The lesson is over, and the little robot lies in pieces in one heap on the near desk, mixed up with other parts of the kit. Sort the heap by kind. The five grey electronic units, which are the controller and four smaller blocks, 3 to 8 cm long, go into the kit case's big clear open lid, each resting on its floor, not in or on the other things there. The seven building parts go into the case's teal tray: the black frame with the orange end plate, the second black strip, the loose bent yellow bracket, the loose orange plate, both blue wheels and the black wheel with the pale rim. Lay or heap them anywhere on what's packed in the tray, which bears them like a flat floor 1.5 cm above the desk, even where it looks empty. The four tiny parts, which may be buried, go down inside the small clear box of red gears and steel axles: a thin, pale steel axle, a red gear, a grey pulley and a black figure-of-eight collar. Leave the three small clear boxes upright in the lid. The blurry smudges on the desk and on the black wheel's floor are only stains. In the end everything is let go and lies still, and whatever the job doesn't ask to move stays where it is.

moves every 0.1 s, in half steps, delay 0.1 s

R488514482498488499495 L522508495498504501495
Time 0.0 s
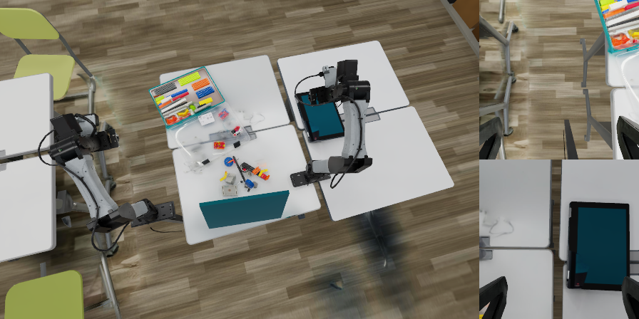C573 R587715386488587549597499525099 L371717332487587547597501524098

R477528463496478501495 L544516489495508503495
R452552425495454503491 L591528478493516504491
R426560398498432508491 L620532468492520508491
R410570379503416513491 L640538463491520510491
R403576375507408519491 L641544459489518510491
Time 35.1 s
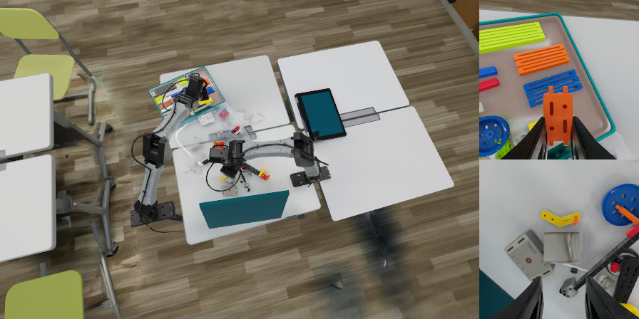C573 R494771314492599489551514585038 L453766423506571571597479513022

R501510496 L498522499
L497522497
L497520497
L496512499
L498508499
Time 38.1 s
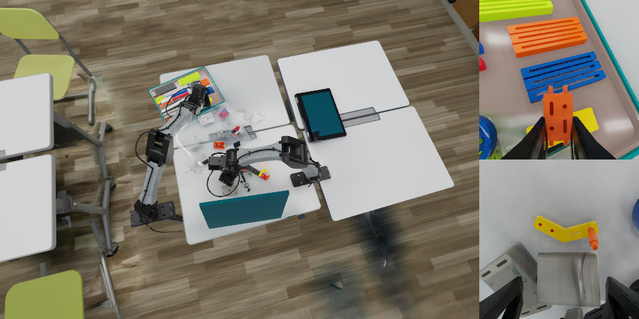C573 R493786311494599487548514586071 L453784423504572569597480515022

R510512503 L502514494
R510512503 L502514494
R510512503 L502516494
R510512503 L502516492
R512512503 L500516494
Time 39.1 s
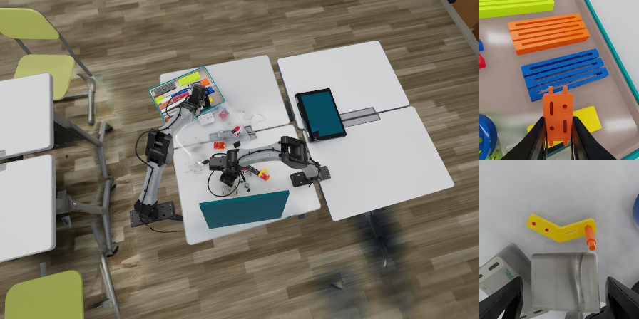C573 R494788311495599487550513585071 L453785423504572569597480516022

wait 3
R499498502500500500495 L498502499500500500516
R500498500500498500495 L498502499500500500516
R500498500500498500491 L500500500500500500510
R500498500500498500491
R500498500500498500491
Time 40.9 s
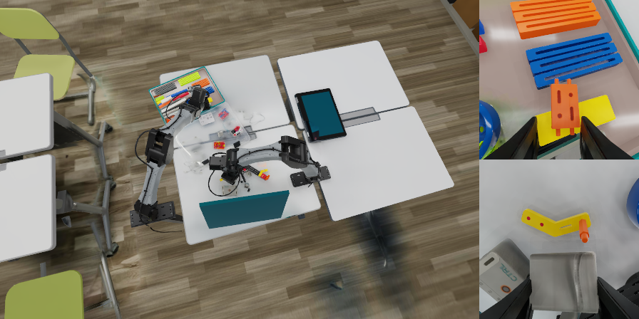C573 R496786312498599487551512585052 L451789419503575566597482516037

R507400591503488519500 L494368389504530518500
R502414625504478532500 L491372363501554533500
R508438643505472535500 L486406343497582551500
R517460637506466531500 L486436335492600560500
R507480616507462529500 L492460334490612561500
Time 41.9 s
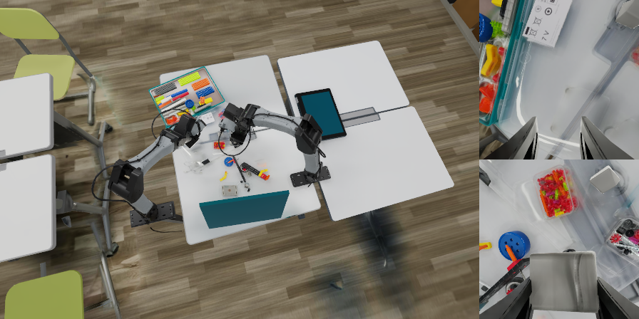C573 R497771358474596492527516595052 L446771361508588546565531430037

R384506531511466530500 L592486388497630536500
R377506519511466530500 L603488393498632531500
R366506508513468528500 L621488404500632525500
R357506493513470528500 L636484416501632521500
R361506486512472526500 L656488427502632515500
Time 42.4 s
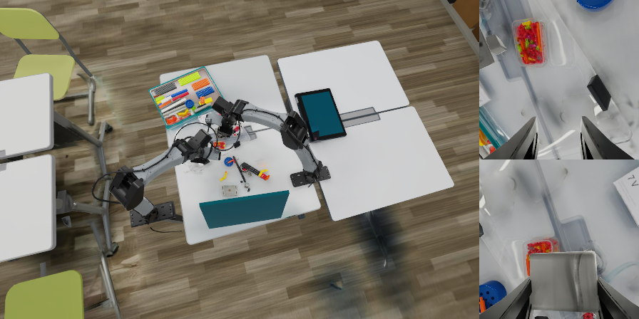C573 R476774367459591494507510599052 L464772339515594530484532407037

R370506482510476523500 L662496429501632513500
R402502486507482519500 L647496436500620506500
R426500489505486514500 L633494442499608502500
R455496490503490511500 L597488455501582498500
R472494490500494506500 L573486466499562496500
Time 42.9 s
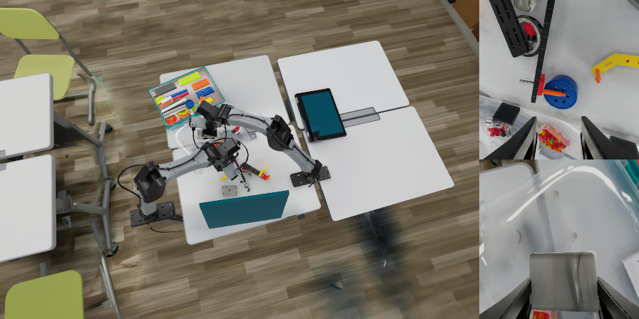C573 R457776366450586494495504600052 L492774328521596516422526443037

R480496489498494506500 L542484476498538493500
R482496489498496506500 L525482482498524493500
R485500488499496504500 L519482484496514493500
R485500488499496504500 L518482486496510493500
R485500488 L518482486496508493500
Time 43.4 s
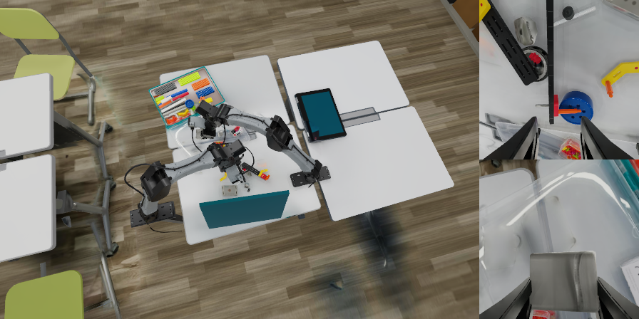C573 R455776366449586494494503600052 L497775327522597513413526458037

R487500493 L518482486496508493500
R492498498 L514486487495506495500
R498496501 L509492490497504495500
R499498502 L503494495
R499498502 L501496498
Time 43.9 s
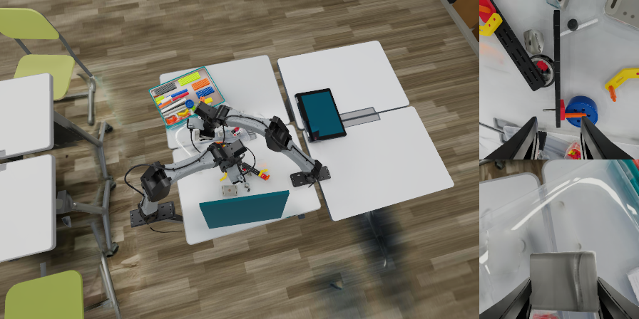C573 R454776364448585493493504600052 L499773325525596510412527460037

hold
hold
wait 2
R506534500499500496500 L503530495503498503495
R511568497498500493500 L507560489506496508495
R516590494496500491500 L501582488505494512491
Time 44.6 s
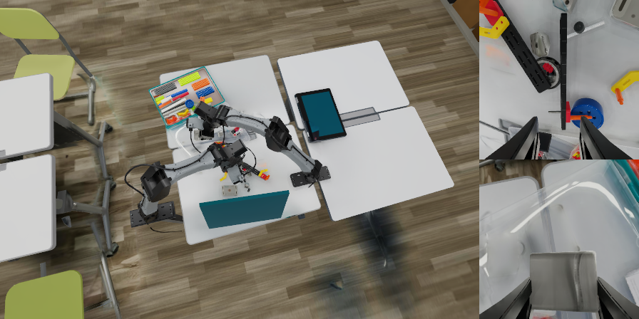C573 R452776365446584494493502600052 L501773325528595511413531462035

R528608489494500484500 L497594497502490515493
R523586490493500486500 L488586507500490515500
R519564493496500491500 L485572510500490515500
R509528496499500498500 L485554509499492510500
R504506499500500500500 L487544509499494510500
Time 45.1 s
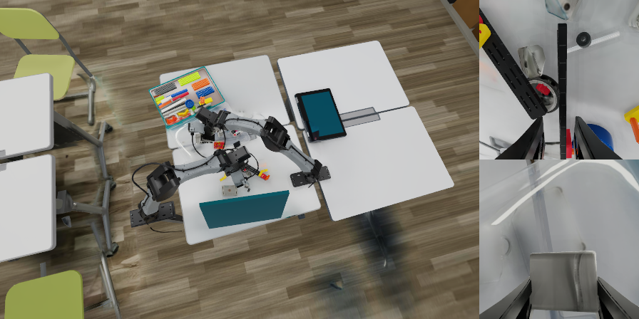C573 R453787365448585493493503600052 L504784324527595513413530462027

R507506498 L489532511500494508500
R509506498 L492524516503492505500
R509506498 L492518516503492505500
R509506498 L490518514503492505500
R509506498 L487520511500492506500
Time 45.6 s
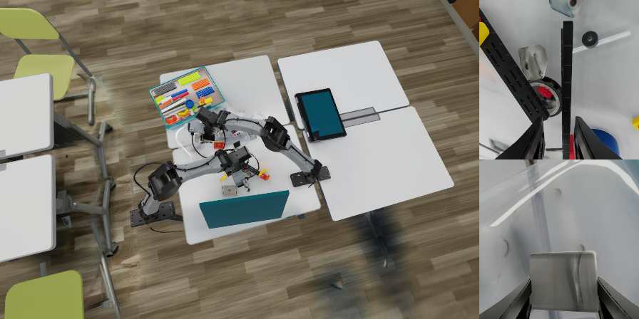C573 R453787365447585493493503600052 L505785325527595514413531461027

R509506498 L487520511500494506500
R509506498 L487520511500494506500
R509506498 L487520511500494506500
R506502500 L487518509500494506500
R502496501 L490516506501496504500
R502494501 L493510504
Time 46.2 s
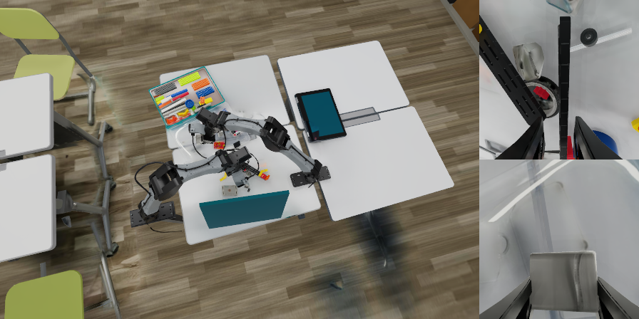C573 R453789364448585493493504600052 L505786325526595515413530460027

R500494500 L495506503
R502494501 L493506502
R502494501 L496504501
R502494501 L496504501
R502494501 L498502501
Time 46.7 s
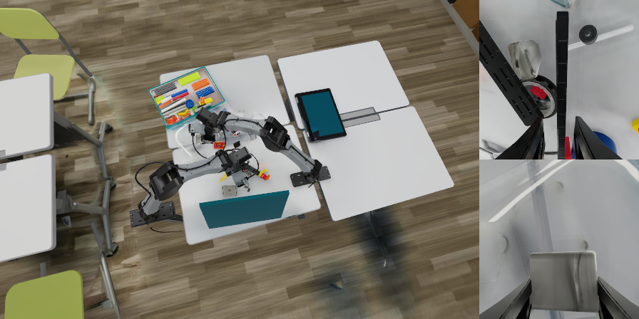C573 R453789364448585493492504600052 L504787325525596515413529460027

R502496501
R499496502
R499496502
R499494502
R499496502502500501516 L500500500500500500495
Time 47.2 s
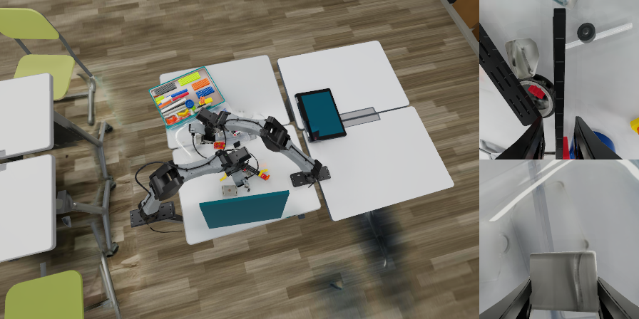C573 R454789364448585493492504600052 L504787325525596515413529460027

R499496502502500501516 L500500500500500500495
R499496502500500500510 L500500500500500500491
R499496502 L500500500500500500491
R498496501 L500500500500500500491
R498494499 L500500500500500500492
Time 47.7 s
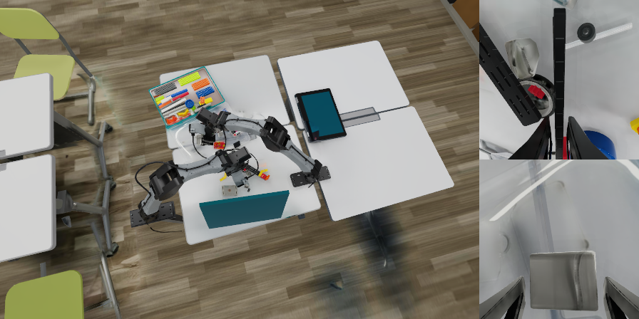C573 R454789364448585493492504600068 L504787325525596515413529460015

R498494501 L500500500500500500494
R497494503 L500500500500500500495
R495494503 L500500500500500500495
R495494503 L500500500500500500495
R495492503 L500500500500500500495
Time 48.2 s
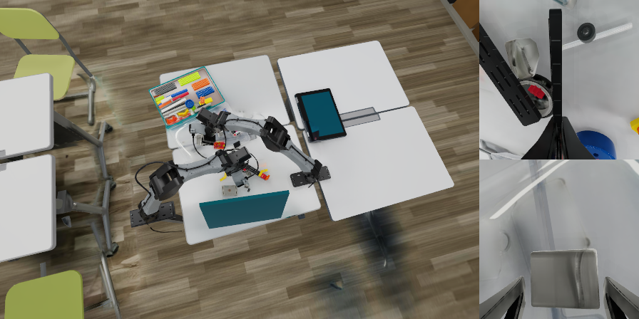C573 R454789364449586492492504600068 L504787325525596515413529460005

R495494503 L500500500500500500495
R515482504 L508466510501500496506
R536470505501502498500 L515432521504498491500
R571450504499502496500 L491408525502492494500
R601436508500502494500 L469392523501488496500
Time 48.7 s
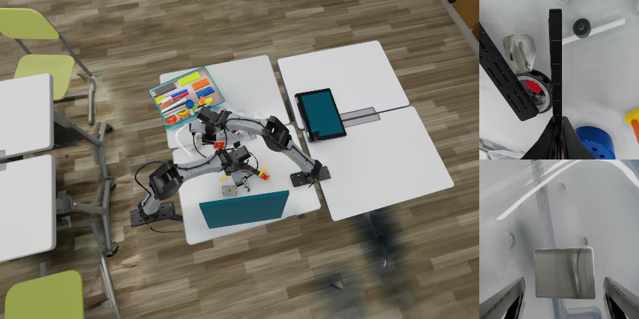C573 R456785364448585493492503600068 L502786326522596514413527458005

R645456514498504485500 L415398523500474494500
R674478513497506481500 L382398531504460485500
R692500510495508474500 L348416528504450485500
R694510508495508472500 L337438523501448488500
R689510482496508470500 L338456532501446490500
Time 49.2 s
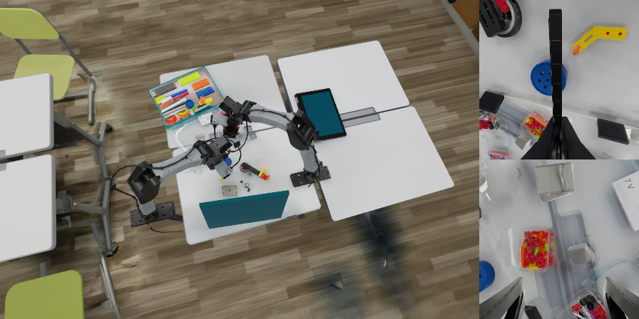C573 R487773368456590495499505600068 L478774331518597516425524438006

R684510460498508468500 L342462543501444490500
R651516408500512463500 L355466569501442488500
R614522367502514461500 L367470589502440486500
R565532331501516459500 L388476609502442486500
R537538322500522461500 L408478627504442486500
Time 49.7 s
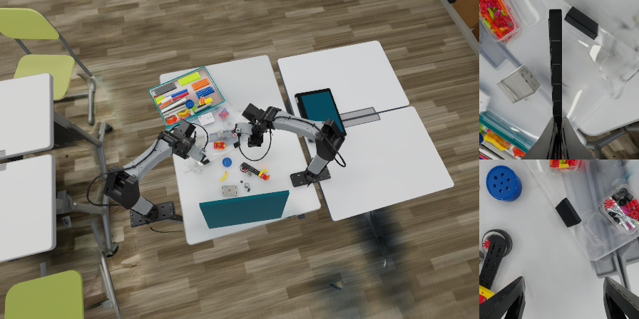C573 R517769352473596495504506600068 L442771346511597522459525412006

R509542325504530462500 L437480653504444485500
R500544328505536464500 L448482664504444485500
R492542351506536469500 L461482670506446485500
R480540373508536471500 L470482674508448484500
R481532416510532480500 L479482656508452486500
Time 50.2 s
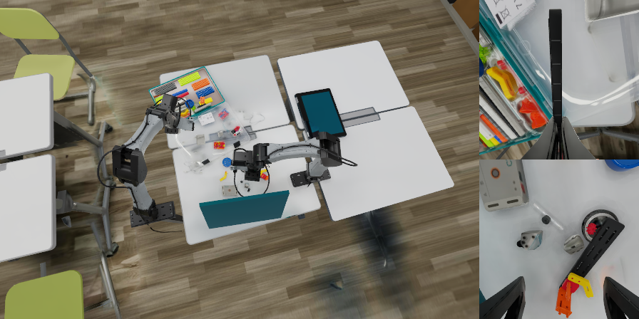C573 R516772312492600495508505600068 L426773378506596526498526404006

R487528447510528486500 L483482636507456487500
R496526482509522488500 L491478597507468489500
R501526498509516490500 L496476569508478492500
R503526505508510492500 L500472539508488494500
R505526505506506491500 L504474524509492496500
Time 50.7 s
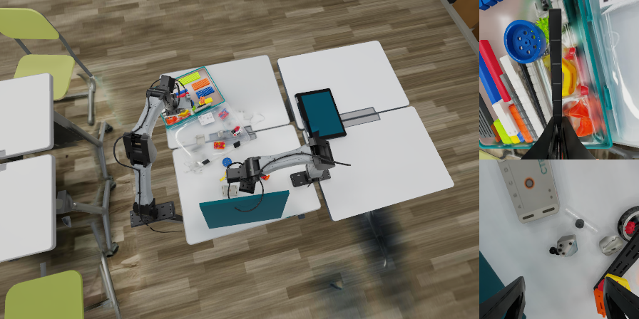C573 R513773302496600497519504598068 L422774400505596528522526406006

R505526505506504491500 L503476511507496498500
R505526503506504491500 L504478509505498497500
R505522503506502493500 L504478509507500498500
R503514503505502495500 L504476509507500498500
R503508503 L504480507
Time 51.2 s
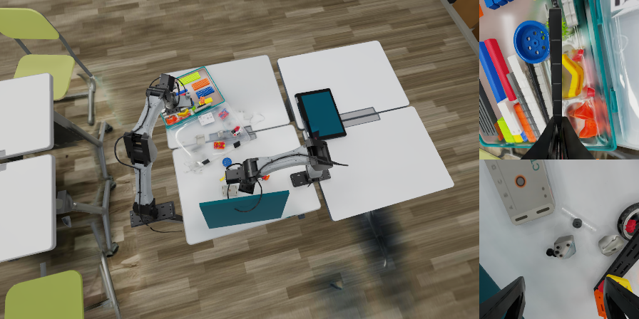C573 R514775302499600499521501598068 L422774401505596529524527407006

R504506501 L504480507
L503484505
L503486503
L504488501
L504488501
L502490501
L502490501
L502492501
L502490501
L502492499
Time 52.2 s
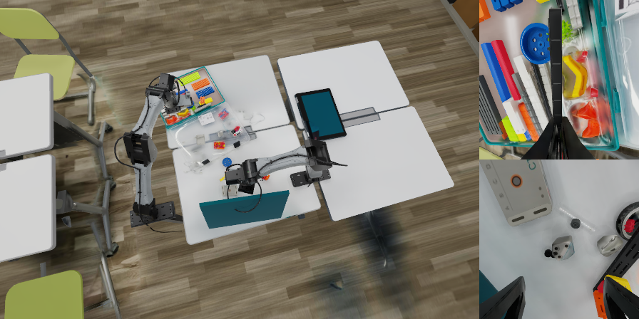C573 R514776303500600500522500598068 L422772402505595531525529407006

L502492499
L502492499
L502494499
L501496498
hold
hold
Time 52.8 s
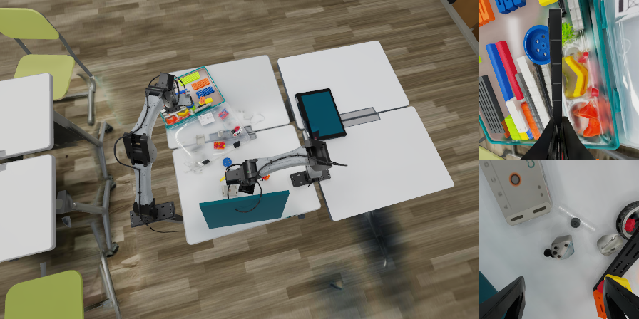C573 R514776303500600500522500598068 L423771402506595532525530408006

L501506498
L501506498
L501506498
L501506498
L501506498
L501506498
R504526501499498498495 L498542493491500502500
R508554502499498496495 L497578489487500503500
R506568502499498498491 L495594486485500502500
R504570501499498498491 L495598486485500502500
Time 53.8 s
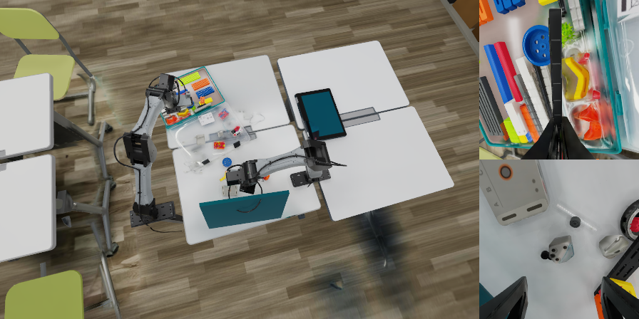C573 R515781303501600501522499598062 L423774402506595532525529408006

R502554501498498499491 L494584490487500503500
R500540500498498499492 L494578492487500503500
R496526499498498501495 L496558499491500502500
R494520500 L499542504496500501500
R490510499 L498540499493500502500
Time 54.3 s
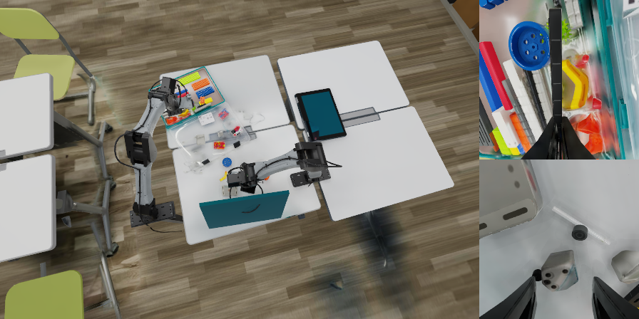C573 R516790303501600501522499598049 L423779403506594532525530408006

R485504496497498503500 L497542495491500502500
R485502496497498505500 L498542493491500502500
R484500498497498505500 L498542493491500502500
R488500497 L498542493491500502500
R488500497 L498542493489500501500
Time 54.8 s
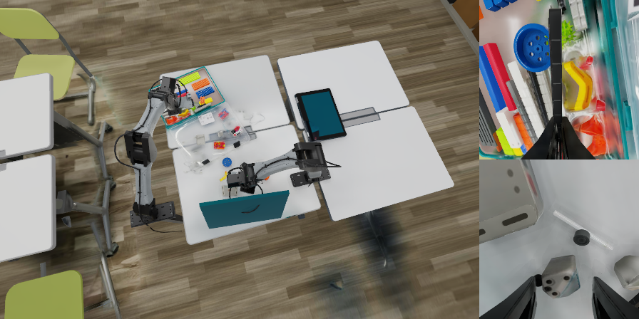C573 R516791303501600501522499598049 L423779404506594533525531408006

R488500499 L498542493489500501500
R488500499 L497534495491500502500
R490500499 L499512498
R492500500 L498494501
R494498500 L499494502
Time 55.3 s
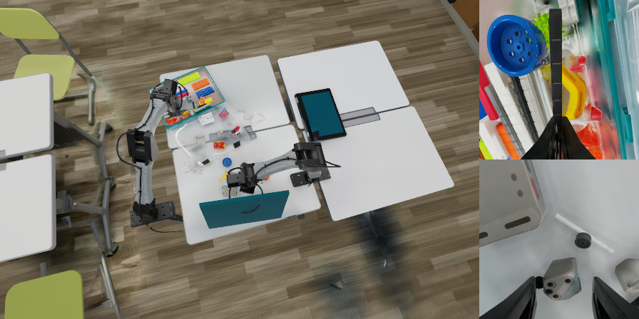C573 R515791303500600500521500598049 L423785403505596529524527407006

R494498498 L499492502
R494496498 L499492504
R494496498 L498492506
R496496499 L500494506
R496496499 L499496504
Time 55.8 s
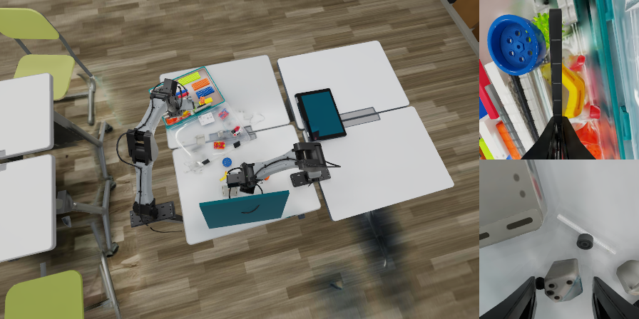C573 R515791303500600500520500598049 L423784403505596528524526407006

R494496498
R496498499
hold
hold
hold
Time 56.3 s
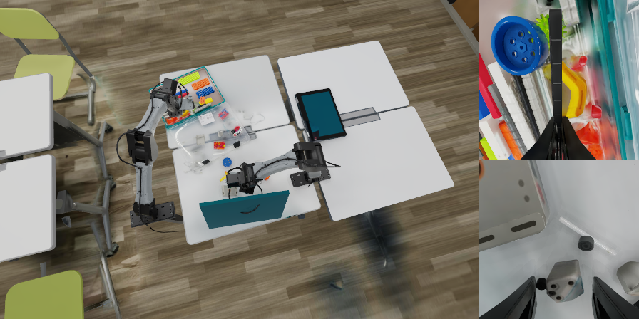C573 R514791302499600500520500598049 L423784403505596529524527407006

R500500500500500500495 L500502500500500500516
R500500500500500500495 L500502500500500500516
R500500500500500500491 L498502499500500500510
R500500500500500500491
R500500500500500500491
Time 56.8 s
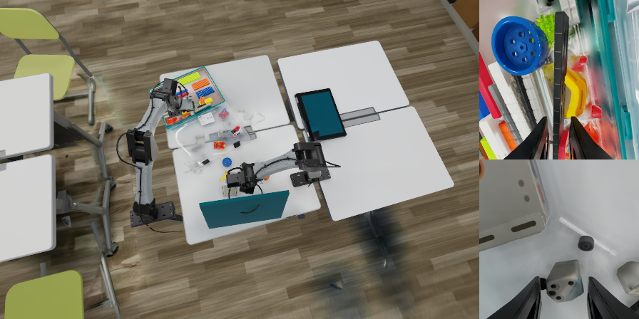C573 R514791302499600500520500598039 L423784403505596529524527407020

R500500500500500500491
R500500500500500500491
R500500500500500500491
R500500500500500500491
R500500500500500500495
